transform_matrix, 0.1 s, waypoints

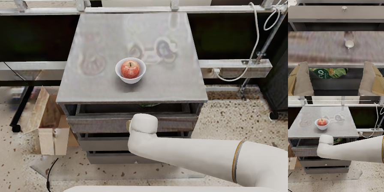R 591 45 362, 54 1 -84, -2 100 0, 102. Camera 153 33 1149, 60 1 -80, 1 -100 0
matrix: -0.844 -0.025 0.536 0.591 -0.022 1.000 0.011 0.045 -0.536 -0.002 -0.844 0.362; gripper: 0.102

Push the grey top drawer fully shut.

matrix: -0.838 -0.022 0.545 0.577 -0.022 1.000 0.007 0.043 -0.545 -0.006 -0.838 0.388; gripper: 0.166
